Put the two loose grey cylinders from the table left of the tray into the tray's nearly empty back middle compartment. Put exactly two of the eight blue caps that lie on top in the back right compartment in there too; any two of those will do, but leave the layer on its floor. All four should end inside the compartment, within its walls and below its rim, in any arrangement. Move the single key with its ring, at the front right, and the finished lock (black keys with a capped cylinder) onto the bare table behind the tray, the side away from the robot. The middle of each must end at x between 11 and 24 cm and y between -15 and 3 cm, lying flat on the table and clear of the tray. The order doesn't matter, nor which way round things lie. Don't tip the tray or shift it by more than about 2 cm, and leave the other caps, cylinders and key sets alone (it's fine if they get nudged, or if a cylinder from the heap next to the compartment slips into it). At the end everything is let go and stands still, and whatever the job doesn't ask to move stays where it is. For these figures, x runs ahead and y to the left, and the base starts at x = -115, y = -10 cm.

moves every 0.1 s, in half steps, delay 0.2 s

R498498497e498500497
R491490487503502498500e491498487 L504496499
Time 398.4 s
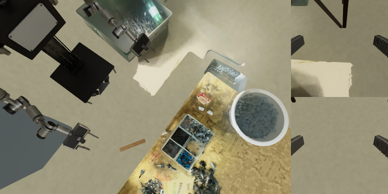C579 R404784218560569458443500418092e298742288 L510792386563566459443502418092e406744463 E500528

R477484475505506496500e479496474 L506496498
R462478461506510495500e465492461 L503498498
R451470452510512493500e455488451
R440464447513512493500e444480442
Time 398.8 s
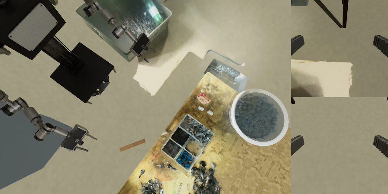C579 R401783215559569458440503420092e295741284 L510792386563566459443503418092e406744463 E500528

R431458449513512493500e433472435
R422450450515514494500e424462432
R416444455518514494500e419452428
R410440461519514496500e413440430
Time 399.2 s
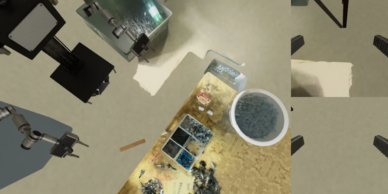C579 R387776205559570460433514427092e282736272 L510792386563566459443502418092e406744463 E500528

R404438473519514499500e408426433
R401434485521514502500e406414437
R396434499523514505500e409402445
R392434511524514510500e410392454
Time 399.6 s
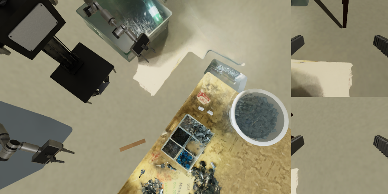C579 R368764198556575464426526439092e264722258 L511792386563566459444502418092e406744463 E500528

R389436523525516511500e415382465
R385438536526518516500e419376477
R385440546526520519500e429372487
R387440552524522520500e437372498
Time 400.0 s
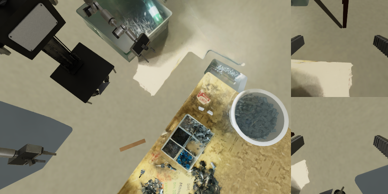C579 R345751202546585474417532455092e245699249 L511792386563566459444502418092e406744463 E500528

R387444559524522522500e447372509
R392444565523524525500e457376516
R398442564520526525500e466384525
R404452569519524523500e474392529
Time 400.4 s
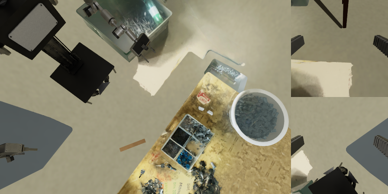C579 R320740213529595484406525476092e233673249 L511792386563565459444502418092e406744463 E500528

R415452566518524522500e480404534
R427454560514522519500e488416531
R440462553511518519500e492430530
R453468544509516516500e496444525
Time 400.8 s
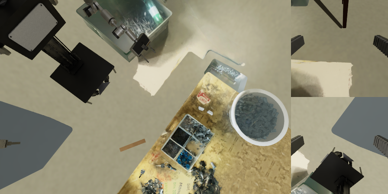C579 R301729227510599495401510498092e228651255 L511792386563565459443502418092e406744463 E500528

R466476535507510510500e497460520
R480486520504504505500e498478514
R493494507e499494506
hold
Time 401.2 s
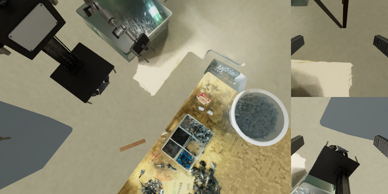C579 R292724235501600500400501509092e227641259 L511792386563565459443502418092e406744463 E500528

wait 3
B505501502
B510502503
B514503503
B517504502
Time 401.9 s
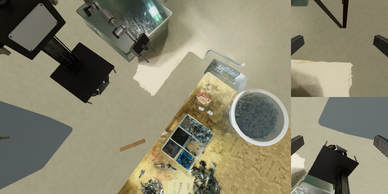C579 R291723235500600500400500509092e227640260 L511792386563565459443502418092e407744463 E500528

B518505502
B518505503
B518506503
B518506503
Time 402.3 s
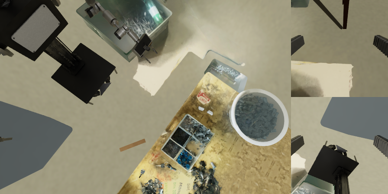C579 R296723233500600500400500509092e231640258 L515792385563565459444502417092e410744462 E500528

B518505503
B518505503
B518505503
B518505503
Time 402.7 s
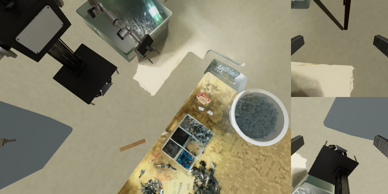C579 R301723232500600500400500508092e236640255 L519792384564565459444502417092e414744460 E500528

B518505503
B518505503
B518505503
B518505503
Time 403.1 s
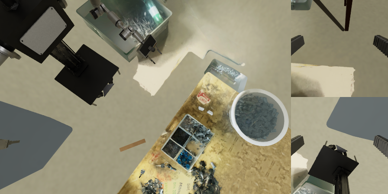C579 R307723229500600500400500507092e242640253 L524792383564565459445502417092e418744459 E500528

B518506503
B517506503
B517506503
B518505503
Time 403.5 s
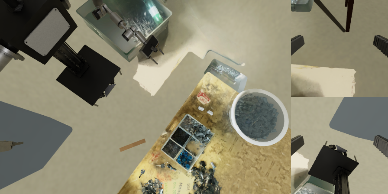C579 R312723228500600500400500507092e247640251 L529792382564565460445502416092e423744457 E500528

B518505503
B518505503
B518505503
B518505503
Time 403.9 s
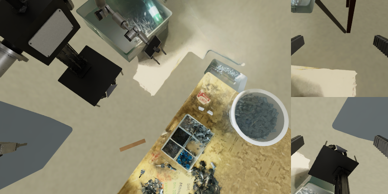C579 R318723226500600500400500506092e253640248 L533792382564565460446502416092e427744456 E500528

B518505503
B518505503
B518505503
B518505503
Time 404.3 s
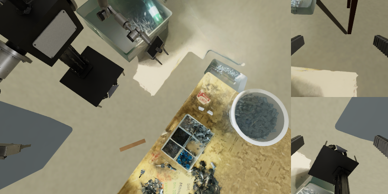C579 R323723224500600500400500506092e258640246 L538792381564565461446502416092e431744455 E500528

B518505503
B518505503
B518505503
B518505503
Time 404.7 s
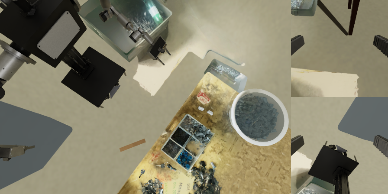C579 R329723222500600500400500505092e263640244 L542792381565565461447502416092e435744454 E500528

B518506503
B518506503
B518506503
B518505503
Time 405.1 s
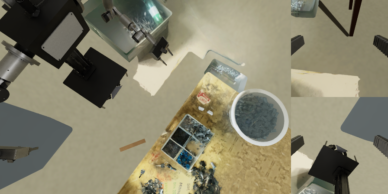C579 R334723220500600500400500505092e269640242 L547792380565565461447502415092e439744453 E500528

B517505503
B517505503
B517505503
B518505503
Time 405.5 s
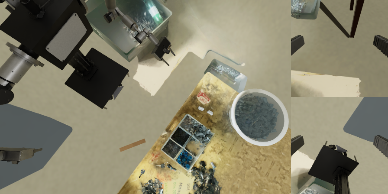C579 R340723218500600500400500504092e274640240 L552792380565565462448502415092e444744451 E500528

B518505503
B518505503
B518505503
B518505503
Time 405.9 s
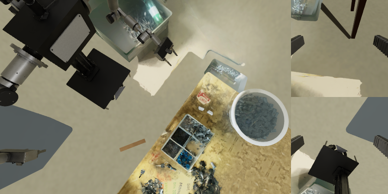C579 R345723217500600500400500503092e280640237 L556792379565565462448502415092e448744450 E500528

B518505503
B518505503
B518505503
B518505503
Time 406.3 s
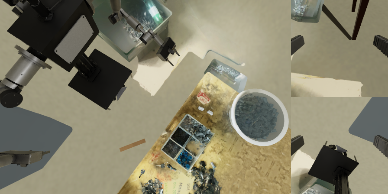C579 R351723215500600500400500503092e285640235 L561792379566565462449502414092e452744449 E500528

B518505503
B518506503
B518506503
B518506503
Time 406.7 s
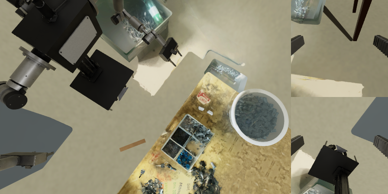C579 R356723213500600500400500502092e291640233 L566792378566565463449502414092e456744448 E500528

B518505503
B518505503
B518505503
B518505503
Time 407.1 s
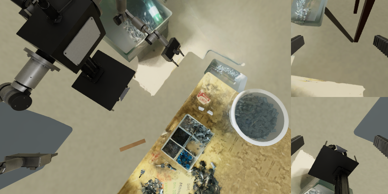C579 R362723212500600500400500502092e296640231 L570792378566565463450502414092e461744447 E500528

B518505503
B518505503
B518505503
B518505503
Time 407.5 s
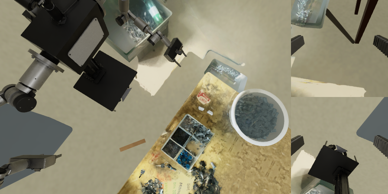C579 R368723210500600500400500501092e302640229 L575792377566565464450502413092e465744446 E500528

B518505503
B518505502
B518505502
B518505503
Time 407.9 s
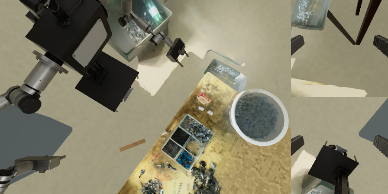C579 R373723208500600500400500500092e307640227 L580792377566565464451502413092e469744445 E500528

B518505503
B518505503
B518505503
B518505503
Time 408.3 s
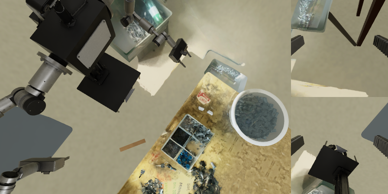C579 R379723207500600500400500500092e312640225 L584792376567565464451502413092e473744444 E500528

B518506503
B518506503
B518506503
B518505503
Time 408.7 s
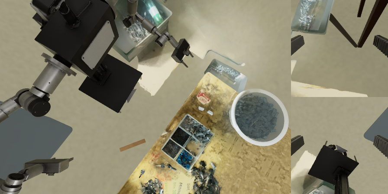C579 R385723205500600500400500499092e318640223 L589792376567565465451502413092e478744443 E500528

B517505503
B517505503
B518505503
B518505503
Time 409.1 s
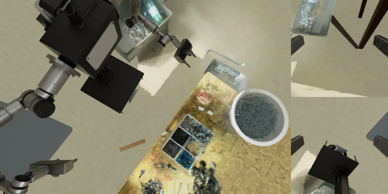C579 R390723204500600500400500499092e324640222 L594792376567565465452502412092e482744442 E500528

B518505503
B518505503
B518505503
B518505503
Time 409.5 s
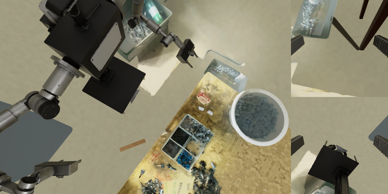C579 R396723203500600500400500498092e329640220 L598792375567565465452502412092e486744441 E500528

B518505503
B518505503
B518505503
B518505503
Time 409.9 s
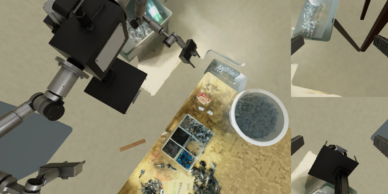C579 R401723201500600500400500498092e335640218 L603792375567565466453502412092e491744440 E500528

B518505503
B518505503
B518505503
B518505503
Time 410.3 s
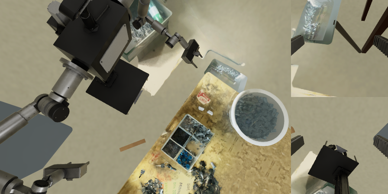C579 R407723200500600500400500497092e340640216 L607792375568565466453502412092e495744439 E500528

B518505503
B518505503
B518505503
B518506503
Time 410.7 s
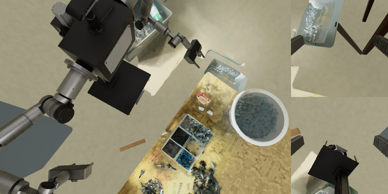C579 R413723198500600500400500497092e346640215 L612792375568565467454502411092e499744438 E500528

B518506503
B518506503
B518505503
B518505503
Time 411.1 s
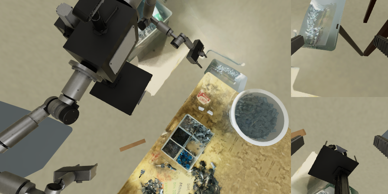C579 R418723197500600500400500496092e351640213 L617792375568565467454502411092e503744438 E500528

B518505503
B518505503
B518505503
B518505503
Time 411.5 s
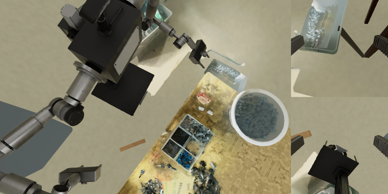C579 R424723196500600500400500495092e357640211 L622792375568565467455502411092e508744437 E500528

B518505503
B518505503
B518505503
B518505503
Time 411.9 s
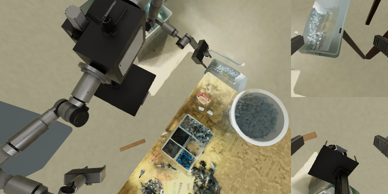C579 R430723195500600500400500495092e363640210 L626792374568565468456502410092e512744436 E500528

B518505503
B518505503
B518505503
B518505503
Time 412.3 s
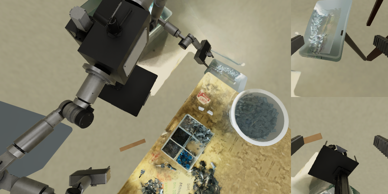C579 R436723193500600500400500494092e368640208 L631792374569565468456502410092e516744435 E500528

B518505503
B518505503
B518505503
B518505503
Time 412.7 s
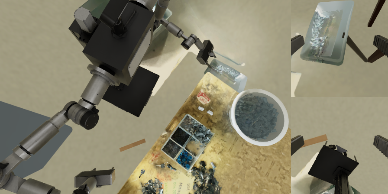C579 R441723192500600500400500494092e374640206 L636792374569565469457502410092e521744435 E500528

B518505503
B518505503
B518505503
B518505503
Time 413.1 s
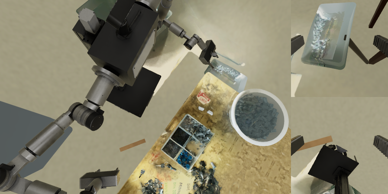C579 R447723191500600500400500493092e380640205 L640792374569565469457502410092e525744434 E500528

B518505503
B518505503
B518506502
B518506503
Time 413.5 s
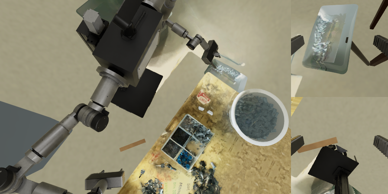C579 R453723190500600500400500492092e385640203 L645792374569565469458502409092e529744433 E500528

B518505503
B518505503
B518505503
B518505503
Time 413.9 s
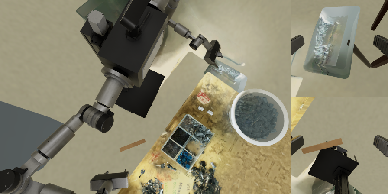C579 R458723189500600500400500492092e391640202 L650792374569565470458502409092e534744433 E500528

B518505503
B518505503
B518505503
B518505503
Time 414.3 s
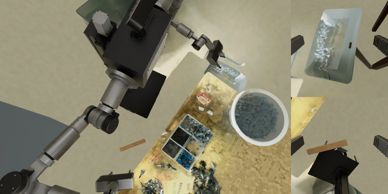C579 R464723188500600500400500491092e396640201 L654792374569565470459502409092e538744432 E500528

B518505503
B518505503
B518505503
B518505503
